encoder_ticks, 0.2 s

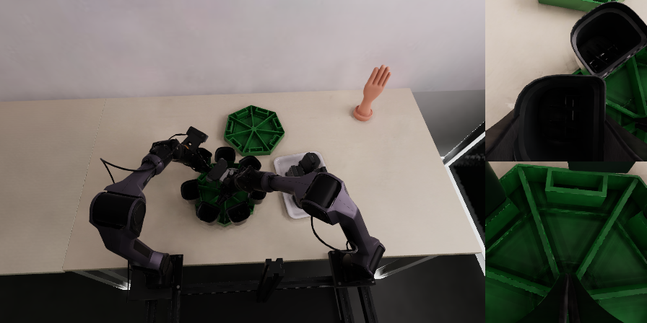R joints 56 126 -77 8 18 -9, 280 112 38, 28 42 -87, 84 -55 1, 0. L joints -14 92 -55 -18 33 41, 355 194 121, 39 -27 -88, -63 -78 -4, 60. Camera -178 41 1010, 50 0 -86, -1 -100 -1
2690,3485,1167,2141,2257,1947,0,1885,3091,1419,1846,2421,2512,60

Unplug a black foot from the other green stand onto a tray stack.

2689,3499,1181,2136,2293,1955,0,1885,3086,1410,1853,2437,2504,46
